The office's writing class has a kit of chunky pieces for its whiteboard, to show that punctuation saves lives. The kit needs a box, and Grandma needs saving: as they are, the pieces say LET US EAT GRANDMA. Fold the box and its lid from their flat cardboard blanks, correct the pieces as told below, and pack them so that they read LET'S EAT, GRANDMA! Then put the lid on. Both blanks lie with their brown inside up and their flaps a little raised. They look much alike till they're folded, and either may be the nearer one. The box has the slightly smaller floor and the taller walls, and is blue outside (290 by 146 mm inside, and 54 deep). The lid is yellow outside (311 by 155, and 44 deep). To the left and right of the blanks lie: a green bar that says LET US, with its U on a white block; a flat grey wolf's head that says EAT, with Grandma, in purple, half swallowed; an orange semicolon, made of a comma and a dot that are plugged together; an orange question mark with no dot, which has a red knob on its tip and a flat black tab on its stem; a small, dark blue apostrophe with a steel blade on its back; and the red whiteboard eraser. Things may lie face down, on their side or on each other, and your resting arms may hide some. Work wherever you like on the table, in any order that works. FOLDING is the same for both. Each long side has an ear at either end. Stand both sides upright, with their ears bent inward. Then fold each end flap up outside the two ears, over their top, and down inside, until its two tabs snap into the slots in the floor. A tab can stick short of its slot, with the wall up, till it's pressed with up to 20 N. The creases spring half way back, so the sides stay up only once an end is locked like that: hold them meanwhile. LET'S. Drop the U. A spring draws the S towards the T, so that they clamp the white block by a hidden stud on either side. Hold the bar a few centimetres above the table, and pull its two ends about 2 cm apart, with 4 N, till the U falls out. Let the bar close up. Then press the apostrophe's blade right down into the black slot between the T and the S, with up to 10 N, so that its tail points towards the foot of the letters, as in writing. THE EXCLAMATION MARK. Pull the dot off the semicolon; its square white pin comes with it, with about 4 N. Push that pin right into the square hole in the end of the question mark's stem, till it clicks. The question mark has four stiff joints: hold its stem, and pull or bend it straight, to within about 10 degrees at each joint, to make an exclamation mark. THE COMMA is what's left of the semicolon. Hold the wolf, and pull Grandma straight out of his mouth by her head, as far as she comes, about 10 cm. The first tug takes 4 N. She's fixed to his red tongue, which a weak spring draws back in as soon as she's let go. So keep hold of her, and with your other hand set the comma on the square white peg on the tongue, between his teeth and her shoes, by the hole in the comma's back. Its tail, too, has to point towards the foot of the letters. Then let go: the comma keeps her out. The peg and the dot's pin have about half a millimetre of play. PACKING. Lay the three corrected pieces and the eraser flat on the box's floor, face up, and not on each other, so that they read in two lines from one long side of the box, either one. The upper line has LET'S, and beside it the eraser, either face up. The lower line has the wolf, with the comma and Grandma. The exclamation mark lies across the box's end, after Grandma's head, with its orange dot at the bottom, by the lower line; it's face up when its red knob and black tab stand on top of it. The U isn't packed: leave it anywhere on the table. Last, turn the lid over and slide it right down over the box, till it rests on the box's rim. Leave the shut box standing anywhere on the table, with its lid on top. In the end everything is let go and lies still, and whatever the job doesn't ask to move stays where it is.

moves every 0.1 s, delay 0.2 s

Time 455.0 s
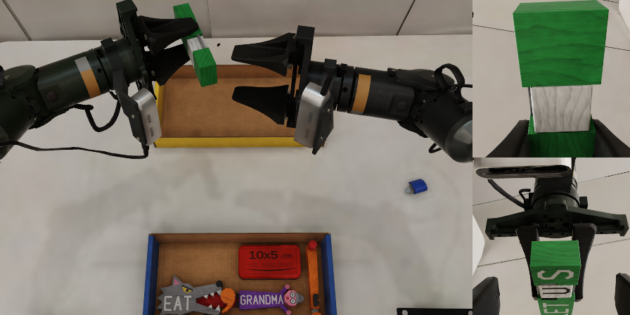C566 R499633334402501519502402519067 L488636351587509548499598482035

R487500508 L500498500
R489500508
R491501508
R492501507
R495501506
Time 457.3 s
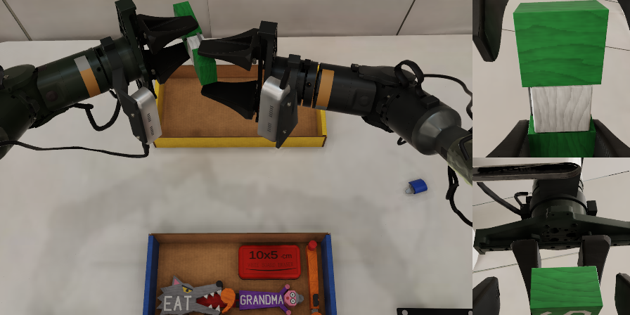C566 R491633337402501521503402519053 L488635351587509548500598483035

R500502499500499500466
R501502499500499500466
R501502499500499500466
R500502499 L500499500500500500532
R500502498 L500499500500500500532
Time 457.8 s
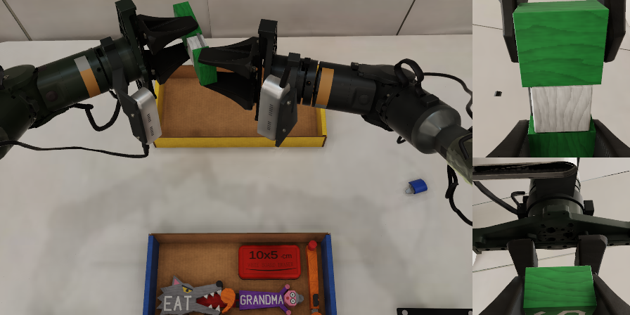C566 R491633337402501521503402519035 L488636351587509548500598483037

R500502498 L499499500500500500526
R501500498 L499502500500500500507
R501499498 L499503500
R501499498 L499503500
R501499498 L490504496
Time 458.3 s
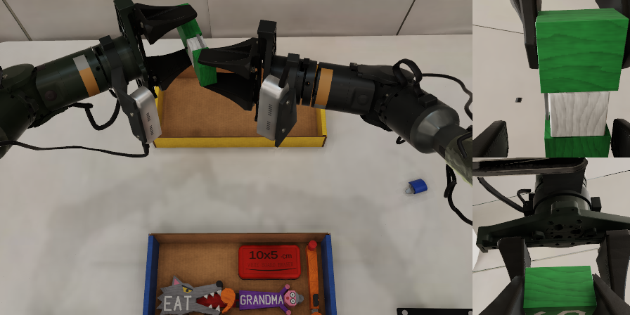C566 R491634337402501521503402520035 L488634351587507548501598483065

R501499498 L483504492
R501499497 L480505490
R500499497 L486508493499500503500
R500499497 L489509493498501503500
R500499497 L489509494498501503500
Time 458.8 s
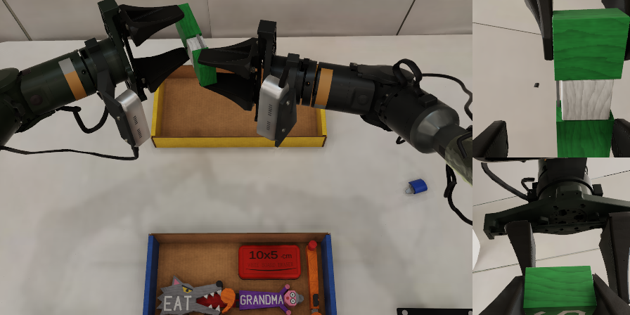C566 R491634337402501521503402520035 L483632349587505549503599484065

R500499497 L489510493498500503500
R500499497 L490510494499500503500
R500500498 L491510494
R500500498 L491510495
L491510495
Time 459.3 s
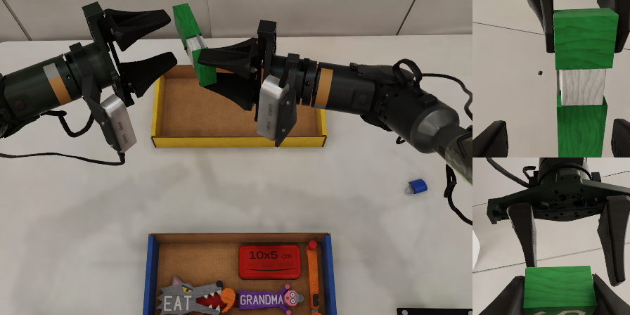C566 R491634337402501520503402520035 L479632347587506548502599484065

L493510496
L495510497498500502500
L497510498498500502500
L498510498498500503500
L499510499498500503500
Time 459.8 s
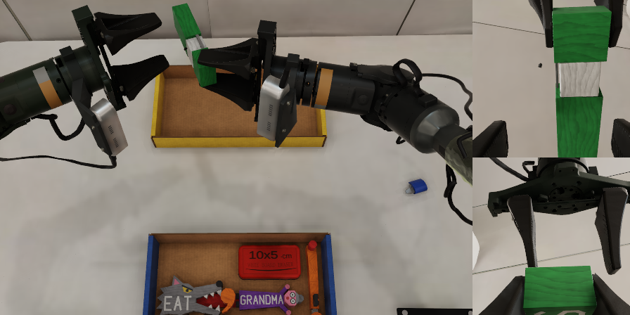C566 R491634337402501520503402520035 L478632346587506548503599484065

L499510499498500503500
L499510500
L498510500
L498510500
L498510500
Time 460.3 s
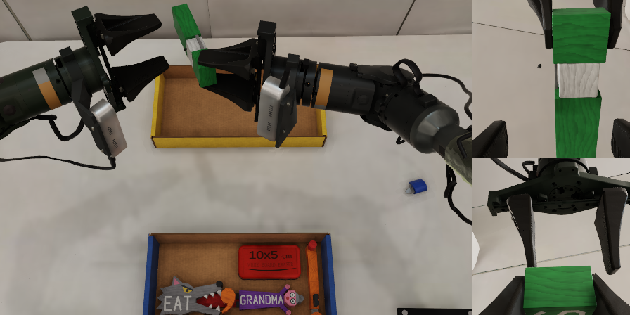C566 R491634337402501520503402519035 L478632345588506548502599483065

L498510500
L498509500
L499509500
L499507501
L499505501
L499505501
L499505501
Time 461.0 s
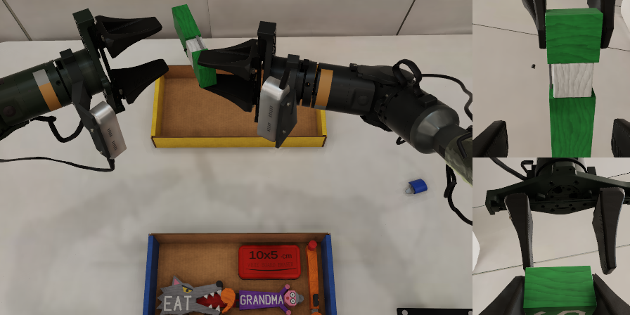C566 R491634337402501520503402519035 L478633345588508547501598483065

L499505501
L499505501
L499505501
L499504501
L499503502
L499502502
L499502501
L500502501
L500502501
L500501501
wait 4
R506499516490509503490 L491499521503489499500
R511499532481517505490 L482496541505477498500
R518501545472523508490 L471499555504468499500
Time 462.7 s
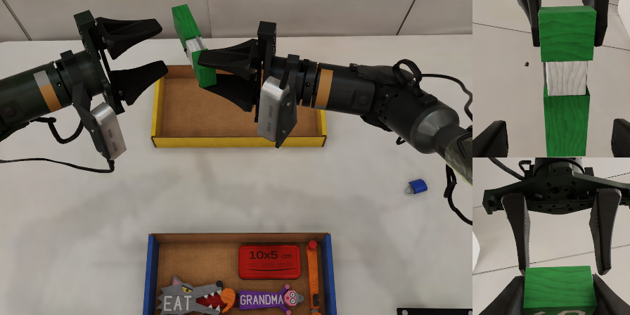C566 R491634337402501521503402520035 L477634346586508550500598483065

R522502550469526510490 L465504558501464499500
R526505548468526512490 L460516551495463501500
R529508546468527512490 L457525544490464502500
R532511542468526513490 L454537533485465504495
R534514538468526513490 L452545525481465505495
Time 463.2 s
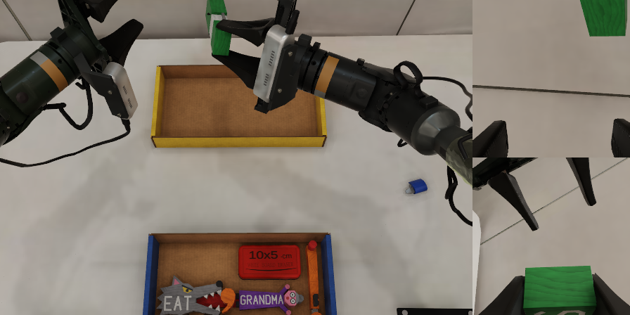C566 R498636354413504550525418551035 L463636367553509584506599485065

R535517533468525514490 L463556509475472505500
R536519530468525515490 L475564496470479504500
R536521525468525516490 L486570479465484502500
R536522521468525516490 L491574469462486501500
R536524515469525516490 L498568461463489500500
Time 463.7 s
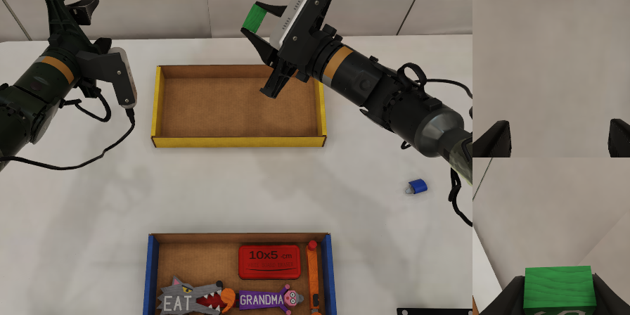C566 R511645367435520573560456566035 L448660368515548586510586450061

R536525512469525516490 L504561456464492499500
R535527507470525517490 L524552448465501494494
R534528503470525517490 L541545442465509490494
R534525500472526517490 L549533440467513487500
R534523498473527518490 L549523439468513486500
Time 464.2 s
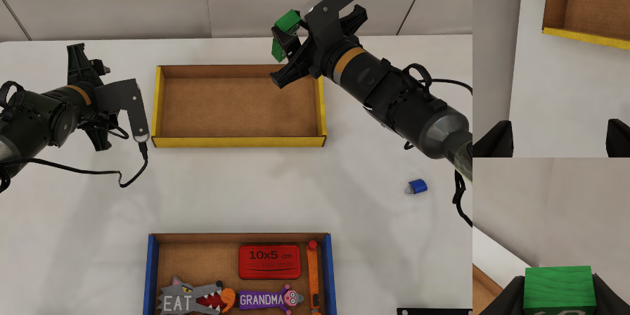C566 R523655370453539579584493554035 L452680351513581557516555418056

R532526491476526518490 L547512440471513485500
R530530485477525519490 L548505442473514484500
R526529482474525517490 L550500444476515482500
R518518487480518512490 L536499463484511487500
R515516484475518511490 L536499463484511486500
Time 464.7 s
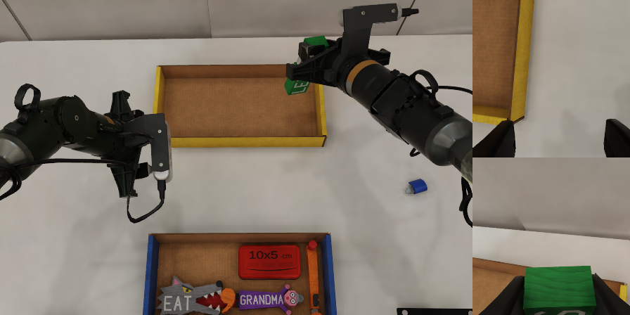C566 R534666366469557576594528518035 L470686327537591517509515401056

R512517477472521515490 L523500475489508491500
R513520469468527519490 L515500483493505494500
R508525465469527520490 L507501492497503498500
R501528465471524520490 L504502496
R498533466473523519490 L503502497
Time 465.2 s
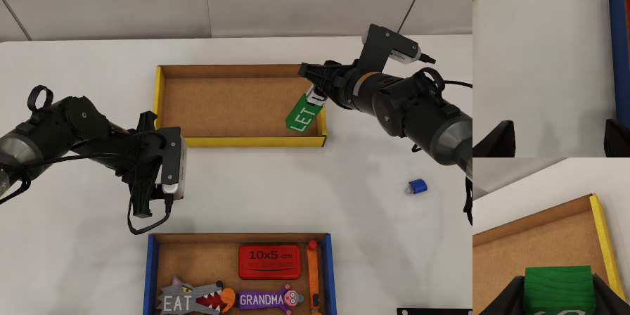C566 R539676354476580556584546470035 L478685319548587502501502400056

R498538464473523517490 L503502497
R496541463472524516490 L503502497
R495542462471524516490 L503502498
R492538462471524516490 L503502498
R490534461471524516490 L503502498
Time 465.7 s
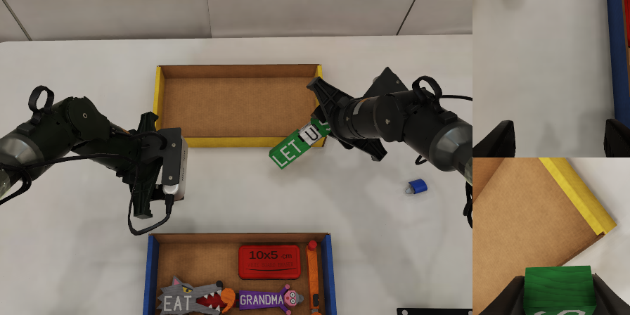C566 R537690340471589534557545431035 L478685318548587502501502400056

R487529461471524515490 L503501498
R485526461471523515490 L502501498
R483524462471523516490 L502500498
R481523461470522516490 L502500499
R478523463470522516490 L502500499
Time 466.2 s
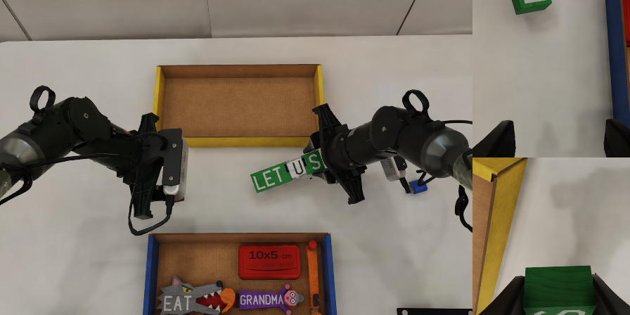C566 R533699329461591516526527407035 L478686318548588501500501400056

R476522464469522516490 L502500499
R483514475478515512490 L502500499
R490507484487508507490 L502500499
R496502491493503504490 L502500499
R498501492495501502490
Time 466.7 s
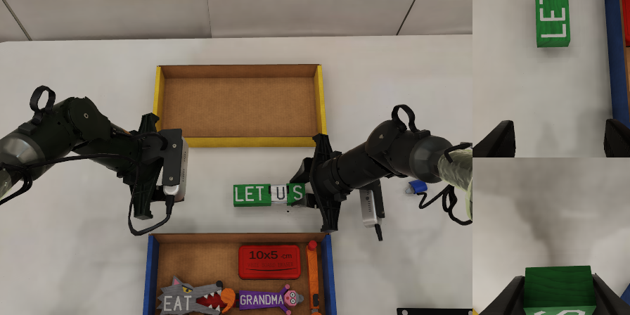C566 R526706319448586501499501400035 L478686318548588501500501400056

R498502492495500502490
R498502492495500501490
R498502492495500501490
R498501492495499501490
R498501492496499501490
R498501492496499501490
R498501492496499502490
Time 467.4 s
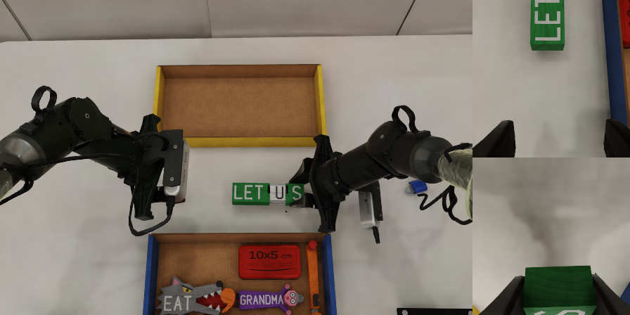C566 R526706319448585501497500400035 L479686318549587500500500400056

R498502492496499501490
R498502492496499501490
R498501492496499501490
R498501492496499501490
R498502492496499501490
R498502492496499501490
R498501492496499501490
R498501492496499501490
R498502492496499501490
R498502492496499501490
R498501492496499501490
R498501492496499501490
R498502492496499501490
R498502492496499501490
R498501492496499501490
R498502492496499501490
R498502492496499501490
R498501492496499501490
R498501492496499501490
R498502492496499501490
R498502489496499501490
R497503486496499501490
R497503485496499501490
R497501489497499502490
R497499493
R497499495
R497499496
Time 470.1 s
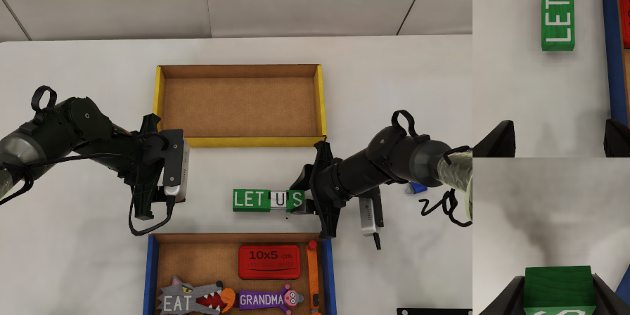C566 R526707316448585499497498400035 L479686318549587500500501400056

R497499496
R498499496
R498499496
R498499496
R498499496
R497499495
R497499496
R498499496
R498499496
R499504498
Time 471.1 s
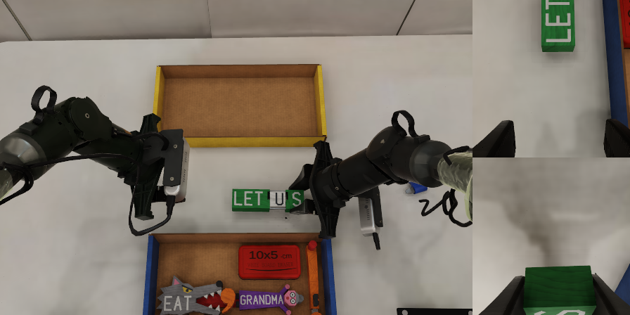C566 R526707316447585499497498400035 L479686318549587500500501400056

R499509499
R499511500
R500512501
R501511503
R501508504
R500507504
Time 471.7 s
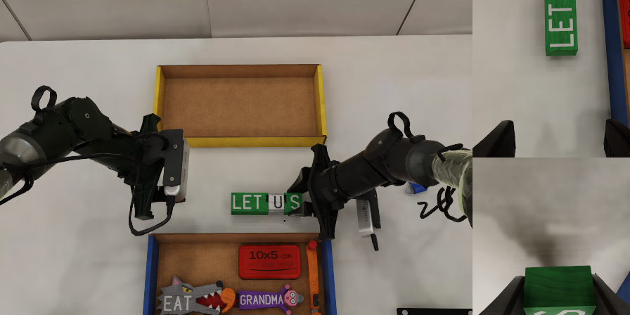C566 R526711316447585497499496400035 L479686318549587500500501400056

R500508503
R500508503
R500506503
R500504502
R500502502
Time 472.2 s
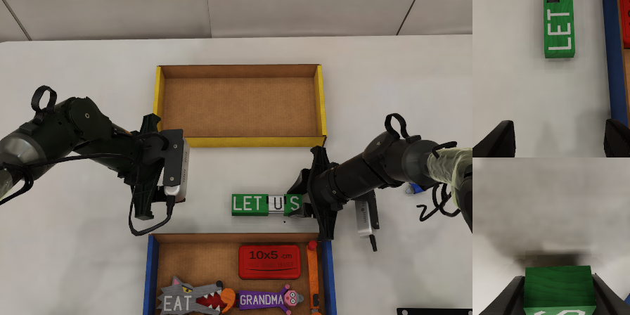C566 R526713316447585498499497400035 L479686318549587500500501400056

R500502501
R500502501
R500502501
hold
hold
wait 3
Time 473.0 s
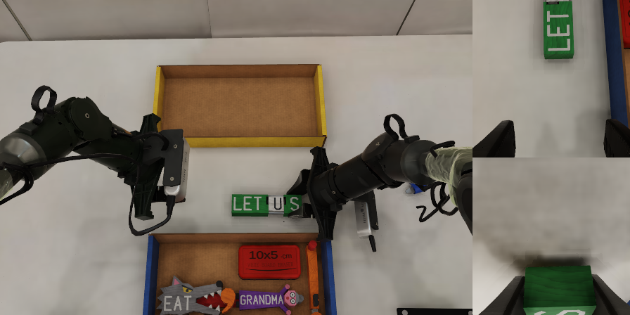C566 R526714316447585497499496400035 L479686318549587500500501400056

R500499502
hold
hold
hold
hold
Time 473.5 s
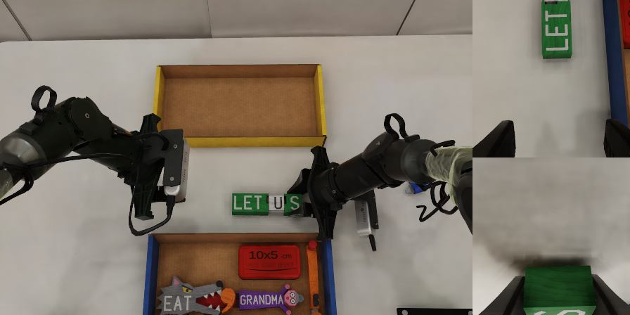C566 R526714317447585498498496400035 L479686318549587500500501400056

L512510501
L523519502500500499500
L530524504
L524519506
L520517505
L517515503
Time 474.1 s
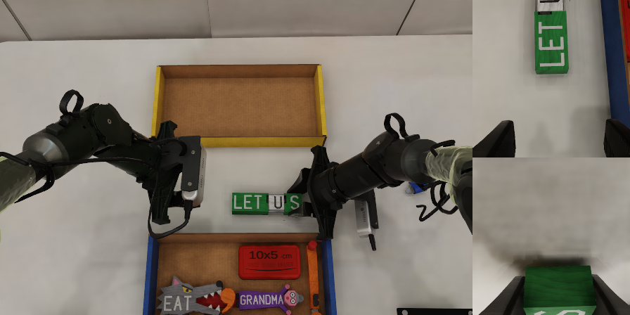C566 R526714317447585498498496400035 L487693317549587498499499400056

L516515503
L513513503
L511510503
L509508503
L507507503
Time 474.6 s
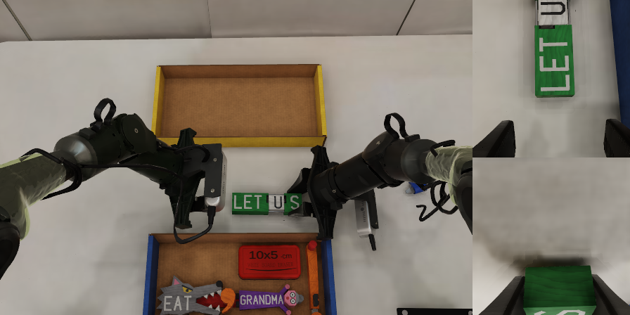C566 R526714317447585498498496400035 L492698317549587499499499400056

L507506503
L507506503
L507506503
L504505503
L502502503
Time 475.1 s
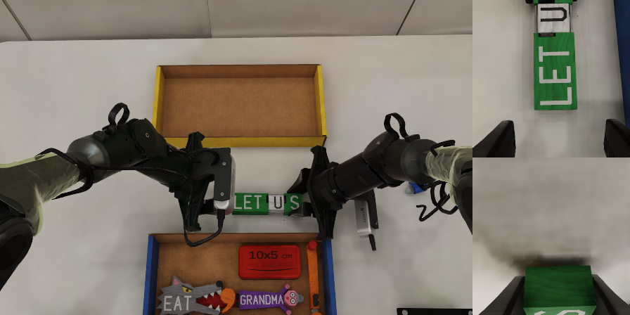C566 R526714317447584498498496400035 L495701317549587499499499400056

L501501503
L501500503
L500500503
L500500503
L500500503
L500500503
L500500503
L500500503
L500500502
hold
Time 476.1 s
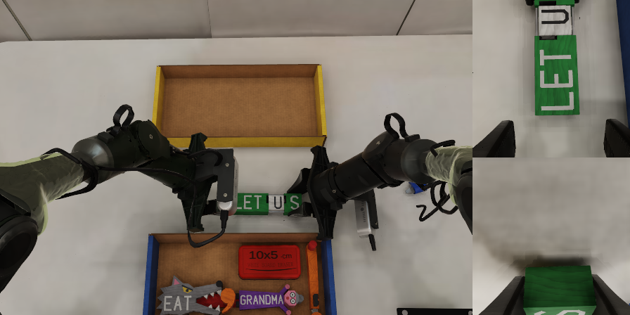C566 R526714317447584498498496400035 L496702317549587500500500400056

hold
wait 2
L506509499
L511517498
L512520498
L511518499
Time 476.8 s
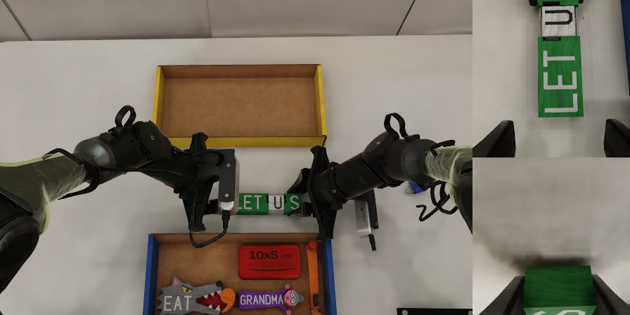C566 R526714317447584498498496400035 L498705317549587500500500400056

L509515500
L508512500
L507510500
L506508500
L505508501
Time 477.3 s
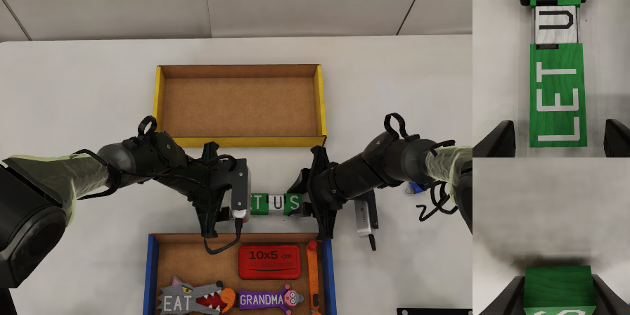C566 R526714317447584498498496400035 L501711316549587500500500400056

L504505501
L504506501
L504506500
L503505500
L502502500
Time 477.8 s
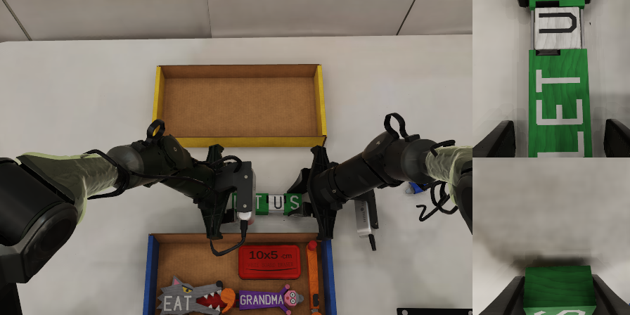C566 R526714317447584498498496400035 L503713317549587500500500400056

hold
hold
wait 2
L500501500500500501460
L500501500500500501460
L499501500500500501460
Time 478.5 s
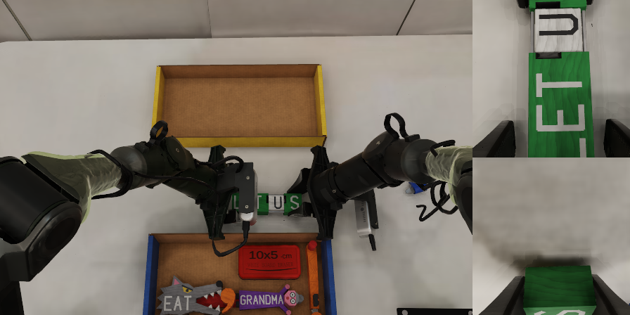C566 R526714317447584498498496400035 L503714317549587500500501400041

L499501499500500501466
L499501499500500500466
L499501499500500500466
hold
hold
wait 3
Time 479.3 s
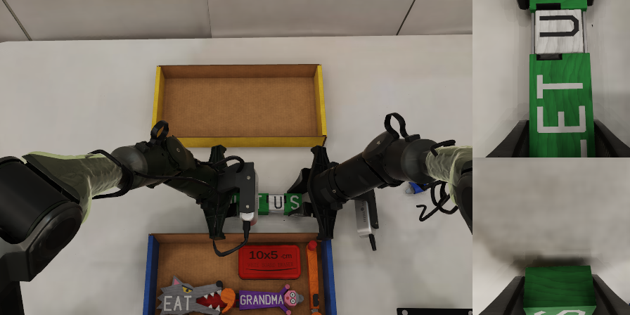C566 R526714317447585498498496400035 L503714317549587501500501400035

hold
R500491500 L499491500
R500482500 L499482500
R500474500 L500474500
R500471500 L500471500
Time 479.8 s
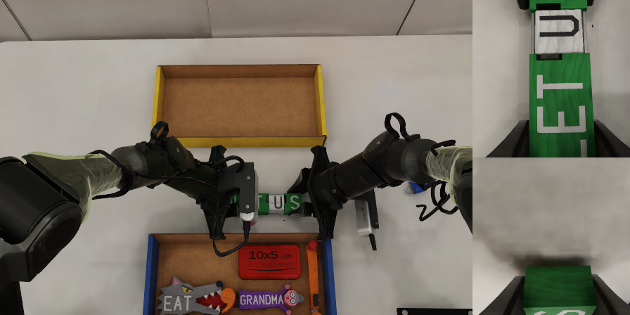C566 R526712317447585497499496400035 L503712317549587501500501400035

R503479500 L497479500
R505488500 L494488500
R508494499 L492495500
R510496500 L490497500
R512497501 L487498500
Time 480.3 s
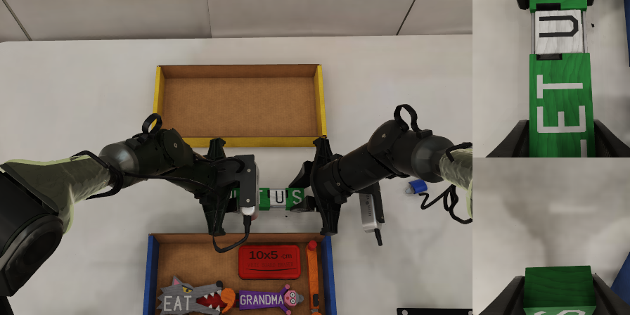C566 R526705317447584497499496400035 L504705317550587501501501400035

R513498500 L485499500
R511499500 L487499500
R508499499 L490500499
R507500498 L492500498
R506500498 L493500498
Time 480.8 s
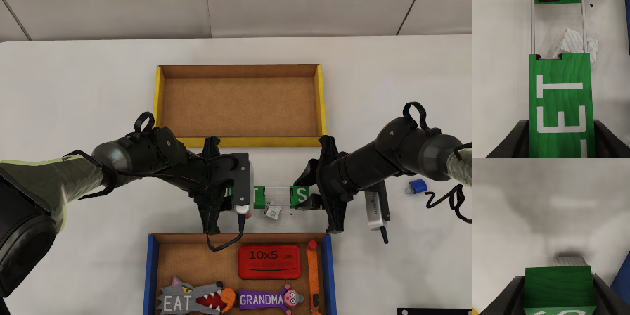C566 R528705317446584497499496400035 L501705317550587501501501400035

R500500499 L493500499
R493500499 L493500499
R488500499 L493500498
R484500500 L494500500
R490500502501501500516 L493500501
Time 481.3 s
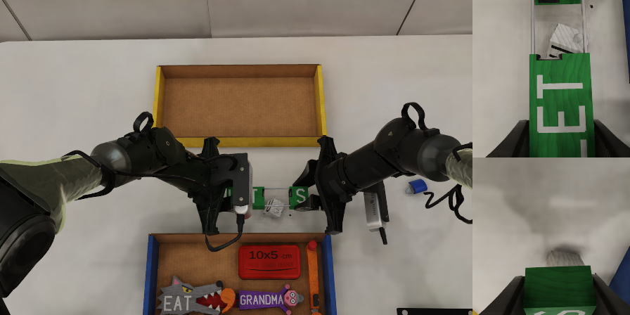C566 R526704317446584497499495400035 L501704316550587500501500400035

R496500502501501500516 L493501501
R500500502501501499513 L493501501
L496499501
R507490502 L498498501
R513482502 L498498501
